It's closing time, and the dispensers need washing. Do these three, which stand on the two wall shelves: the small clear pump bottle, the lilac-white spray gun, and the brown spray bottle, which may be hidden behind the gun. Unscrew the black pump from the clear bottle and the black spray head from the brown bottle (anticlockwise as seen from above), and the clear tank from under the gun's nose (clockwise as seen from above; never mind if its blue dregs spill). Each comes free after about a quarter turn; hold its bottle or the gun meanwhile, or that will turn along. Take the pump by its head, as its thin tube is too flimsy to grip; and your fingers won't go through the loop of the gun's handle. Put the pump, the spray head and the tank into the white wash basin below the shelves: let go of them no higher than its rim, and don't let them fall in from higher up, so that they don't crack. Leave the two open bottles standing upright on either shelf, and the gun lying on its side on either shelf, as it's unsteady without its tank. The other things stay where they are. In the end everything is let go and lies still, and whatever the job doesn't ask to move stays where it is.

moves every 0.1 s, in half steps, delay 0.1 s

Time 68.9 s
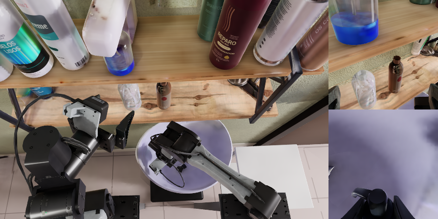C568 R504811309497599515428487568028 L471629305542527587590498457092

R544554518509494485490 L488434508496480501500
R538558525510494488490 L490416508500478502500
R540546517506496487490 L491436506502482500500
R540532505504496487490 L486436508500480500500
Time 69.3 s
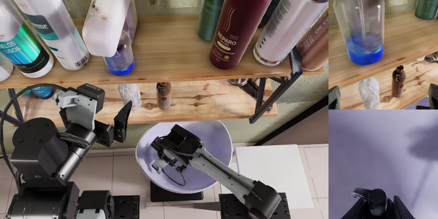C568 R506819312499598518427487567028 L470617305535529589593499464092

R534520502504496489490 L486432510498478500500
R528516505504496491490 L490414512500478500500
R528516503504498491490 L490436508502482500500
R531514499502498490533 L486442508502482500500
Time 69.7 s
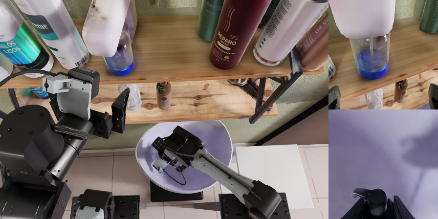C568 R507821314500598519426487566028 L470606306528531591596499471092

R533514496502498490533 L489450506500482500500
R531512495502498490525 L493444507502484500500
R531512495502498490500 L493452507502486500500
R529510497502498490500 L491460504502486500500
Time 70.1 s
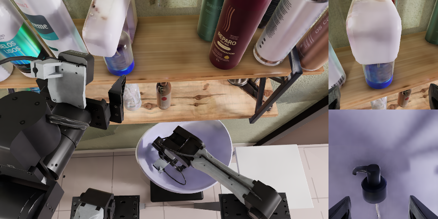C568 R507822314500598519426487566059 L469597308522531593597500477092

R525508496501498492500 L494470501502490500500
R516506499 L496474499502492498500
R508502499 L496476499502494498500
L500478500502494498500
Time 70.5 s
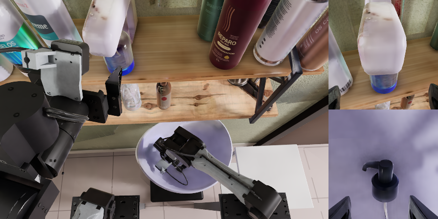C568 R511823313503598520425489565059 L468592308517531594598501482092

L502480500
L500480500500496500500
L500482500
L502486498
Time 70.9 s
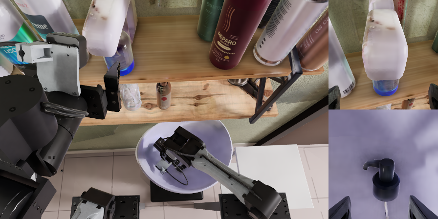C568 R511823313504598520425489565059 L468590309514531594599501485092

L503492496
L503496496
L505496497
L505496497
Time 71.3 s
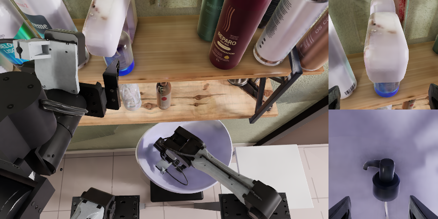C568 R511823313504598520425489565059 L467589309514531594599501485092

L503496496
hold
hold
hold
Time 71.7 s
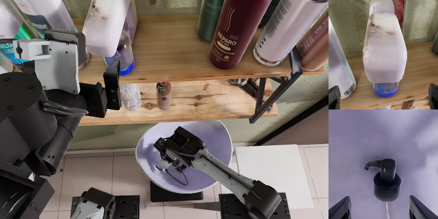C568 R511823313504598520425490565059 L468588309514531594599501485092

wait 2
R496486499502502500525 L501500504502498500500
R492472499504502503525 L504500511
R479442502507502507525 L505500519502496498500
R447408521512504514514 L507502530504494499500
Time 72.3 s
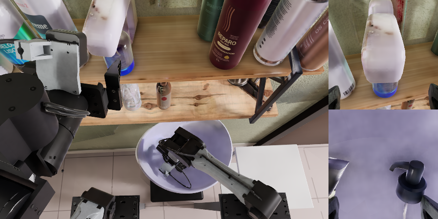C568 R516823308507598518425493565087 L468588309514530594599501485092

R438408530511504516506 L507508530
R428404530510506522500 L506516536
R429400520507506528500 L507522540498494502500
R435402511505506529500 L509524542
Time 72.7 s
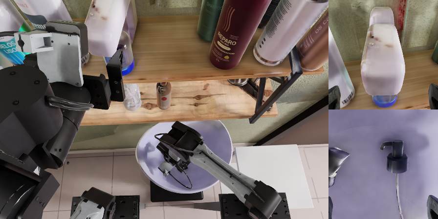C568 R515812309503598521427488567097 L469586312513526596599500487092

R435402503500504535500 L506528544498496502500
R433398500497506538500 L506526546500498502500
R433404500495506538500 L505526541
R435402501493506539500 L502530543500498502500
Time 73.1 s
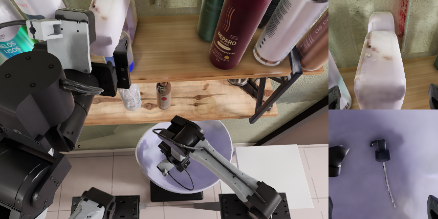C568 R512799307492597521431479570097 L471586318512524596599499488092

R437400499493506541500 L502528545
R441404498493506539500 L501530541
R445410502494506535500 L502528535497502504500
R450420505494506532500 L503526529
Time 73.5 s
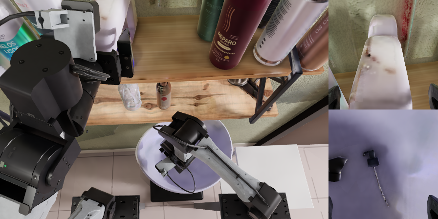C568 R508787304478596518436472572097 L471587323510522597600499490092

R452428508495506530500 L502526525
R454434510497506528500 L502526523497502506500
R457442513497504526500 L500524520
R459448513500504522500 L499522518
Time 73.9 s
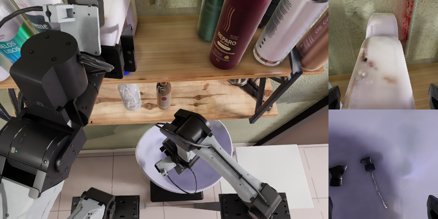C568 R506780302469594516441468574097 L472589327510523597599499490092

R461452515500504520500 L499522518
R461452515500502520500 L499522518499502504500
R460452517500502520500 L501522518
R460452517500502520500 L501524518
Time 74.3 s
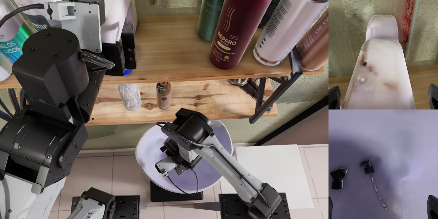C568 R506777301466593515443467575097 L472588328510522597599499490092

R460452517501502518500 L499522516497502506500
R460458519501502516500 L500524514497502506500
R462464522503502515500 L498522512497502506500
R464468522503502515500 L498522512497502506500
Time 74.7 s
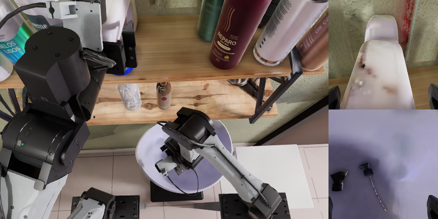C568 R505775301463592514444466576097 L472589329510521597599499490092

R466468520504502513500 L498520510
R466468518504502513500 L498522510
R468470519504502513500 L499518508
R468474519502500511500 L499510504
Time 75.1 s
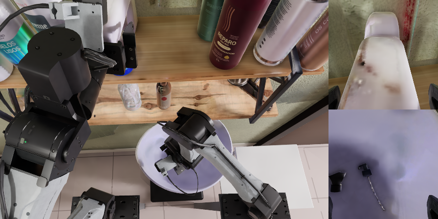C568 R504773302462591515446465576097 L472591330510522597599500489092

R480484509501500506500
R492494501
hold
hold
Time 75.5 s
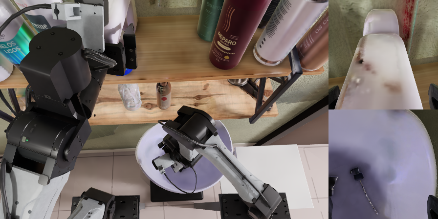C568 R501771304458589516448462576097 L472591330511523597599501488092

hold
L500500500500498500460
L500500500500498500460
L500500500500498500460
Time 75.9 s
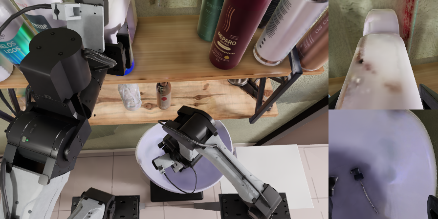C568 R501771304458589516448462576097 L472591330511523597599501489063

L502500500500500498460
L500500500500500498460
L500500500500500500460
R502484498499500504500 L502494500
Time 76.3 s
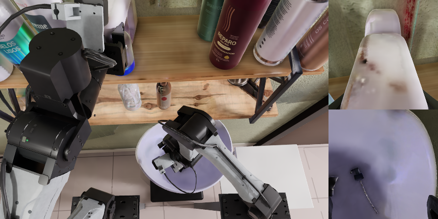C568 R501771304458589516448462576097 L472591330510523597599501489056

R503466494498502510500 L500486498502500498490
R499438492497502518500 L500476498
R497420493496504524500 L499466496504500499490
R497416495493504525500 L499456494507500497490
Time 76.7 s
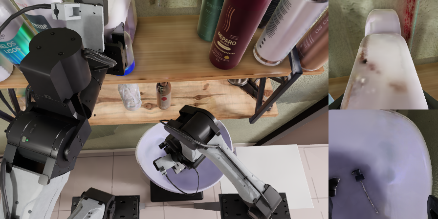C568 R502765302454588515449461577097 L472591330510523597599501489056

R497414495493504527500 L499452492507498495490
R497414493493504529500 L498446487507498493490
R500412490492504531500 L499440484510498490490
R499436492492504523500 L499442482512498490490
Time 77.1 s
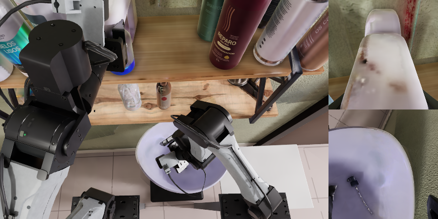C568 R502750301443581515457456579097 L472591331510525596599501489056

R499436492492502523500 L500440478511498486490
R501426494491504525500 L501438474509498481490
R501410494493504529500 L501436470508496477490
R496432497494502523500 L501438470510498477490
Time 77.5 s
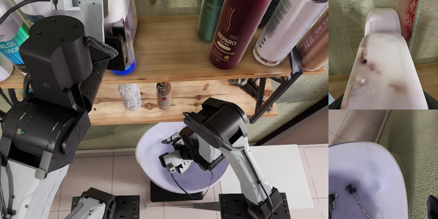C568 R503738299434574513464454581097 L472590331509528596600499491056

R497432495493502525500 L500440467510496475490
R503428492493502527500 L502444466509498471490
R503412496494504532500 L505444462506498468490
R501434496494502523500 L504444466507498471490
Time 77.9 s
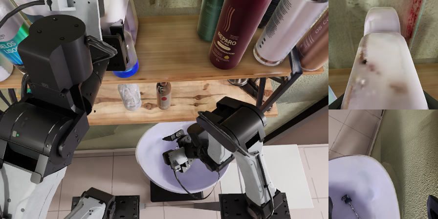C568 R503726299426565514472451583097 L472590329507530595600492495056

R499434496491502525500 L508446465508500469490
R500426498491504527500 L510450467506500467490
R502412498492504531500 L513452464504500464490
R500430500493502525500 L514452466506502468490
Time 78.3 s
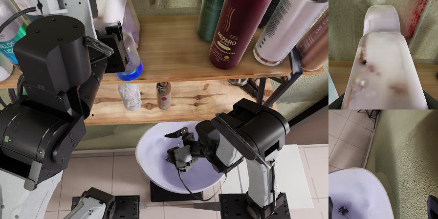C568 R503714298418556514480450584097 L471589327506533594598482500056

R500432498491502525500 L516454466506504468490
R503428496491502527500 L518456467504504466490
R504414499490504531500 L519458463502504464490
R502436498491502525500 L520458467504506468490
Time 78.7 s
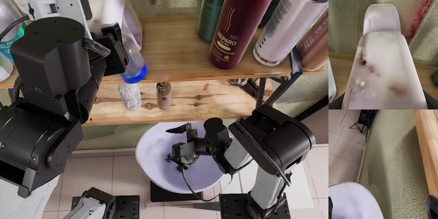C568 R503702299411544515489449585097 L471589324505535594596473505056

R502436498490502523500 L522460469502506468490
R506432499488502524500 L524462468502506466490
R508414503491502529500 L524464466500506464490
R506440501490502523500 L524464468502508468490
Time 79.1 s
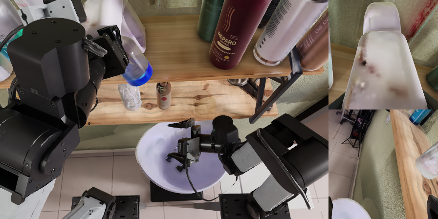C568 R504689300406531516498449586097 L471589322505538592593464509056

R504440499488502522500 L526466468502510466490
R508434499486502522500 L528466466500510465490
R509416506489502527500 L529468464499510461490
R507438505490502521500 L530468467500512465490
